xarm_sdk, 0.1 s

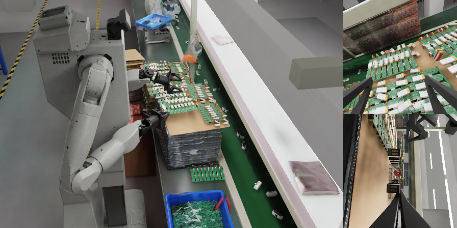R 343 17 322, 79 62 -3, 2 2 100, 3. L 447 245 360, 92 0 -38, -13 -94 -30, 89. Camera 147 -1592 1426, 11 82 -56, 99 -13 0
right.set_servo_cartesian([343.4, 17.0, 321.7, 91.7, -0.1, 128.2])
right.set_gripper_position(24)
left.set_servo_cartesian([447.4, 244.9, 360.4, -141.9, -60.7, -42.2])
left.set_gripper_position(840)

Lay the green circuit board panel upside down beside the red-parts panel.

right.set_servo_cartesian([342.8, 9.6, 326.9, 90.5, -3.6, 128.3])
right.set_gripper_position(0)
